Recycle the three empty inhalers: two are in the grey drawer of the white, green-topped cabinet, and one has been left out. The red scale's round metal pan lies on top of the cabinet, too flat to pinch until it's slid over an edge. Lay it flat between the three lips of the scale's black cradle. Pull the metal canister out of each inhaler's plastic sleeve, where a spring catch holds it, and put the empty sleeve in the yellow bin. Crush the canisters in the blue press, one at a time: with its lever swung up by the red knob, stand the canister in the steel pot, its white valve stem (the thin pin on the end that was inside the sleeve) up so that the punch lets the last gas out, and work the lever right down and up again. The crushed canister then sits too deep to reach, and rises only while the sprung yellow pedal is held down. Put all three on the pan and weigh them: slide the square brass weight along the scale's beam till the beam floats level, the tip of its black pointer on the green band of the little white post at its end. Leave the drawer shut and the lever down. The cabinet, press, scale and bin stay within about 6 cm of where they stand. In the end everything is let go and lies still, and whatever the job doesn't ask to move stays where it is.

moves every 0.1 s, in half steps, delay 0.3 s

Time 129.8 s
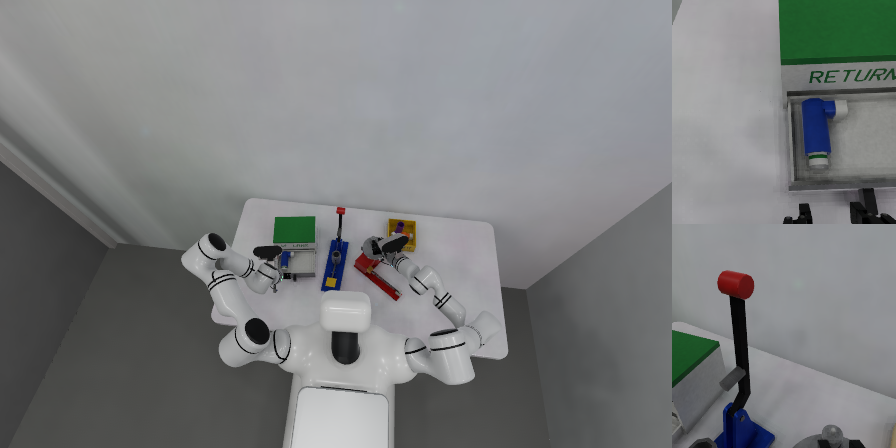C560 R539808411469561573592500539019e602761310 L446830383500593537600500501037e417708353

R498504500 L518510563488502505500
L521524539494502500500
L514542525496500498500
R498500500500500500514 L503546512
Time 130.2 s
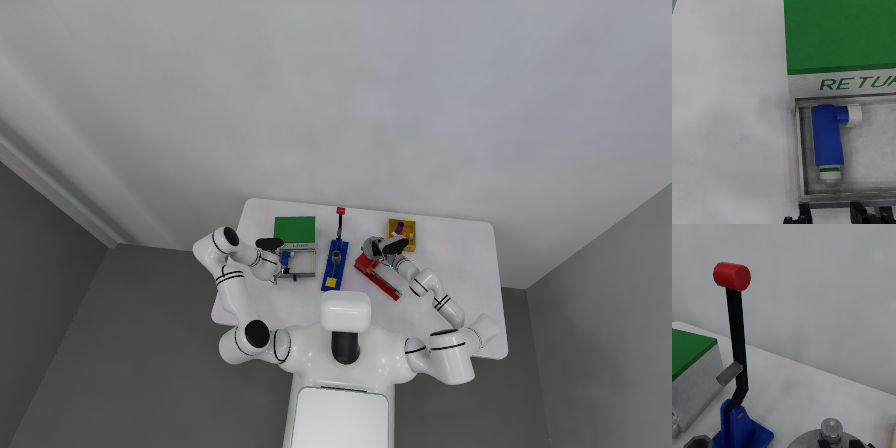C560 R540811411469560574592500538019e601762309 L444832389496596529600504501037e426705356

R498500500500500500514 L504538506
R498500498500500500510 L502532502
L500528502
R503474488 L502516498498500500472
